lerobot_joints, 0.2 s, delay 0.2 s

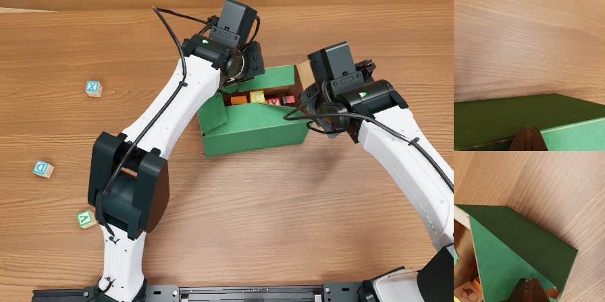R joints 20 92 76 -48 9 72, 375 -146 178, 45 -1 -89, -73 -58 -36, 0. L joints -26 124 108 -43 5 -38, 483 -7 152, 43 -32 -84, 8 -92 39, 0. Camera 37 37 882, 33 1 -94, -2 -100 -1
{"right_j1.pos": 20.0, "right_j2.pos": 92.4, "right_j3.pos": 75.9, "right_j4.pos": -48.2, "right_j5.pos": 9.1, "right_j6.pos": 72.3, "right_grip.pos": 0, "left_j1.pos": -25.9, "left_j2.pos": 123.5, "left_j3.pos": 107.9, "left_j4.pos": -42.7, "left_j5.pos": 5.1, "left_j6.pos": -37.6, "left_grip.pos": 0}

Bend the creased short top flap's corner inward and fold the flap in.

{"right_j1.pos": 22.6, "right_j2.pos": 93.9, "right_j3.pos": 77.6, "right_j4.pos": -48.7, "right_j5.pos": 11.0, "right_j6.pos": 75.5, "right_grip.pos": 0, "left_j1.pos": -26.2, "left_j2.pos": 124.2, "left_j3.pos": 107.6, "left_j4.pos": -43.7, "left_j5.pos": 5.2, "left_j6.pos": -37.4, "left_grip.pos": 0}
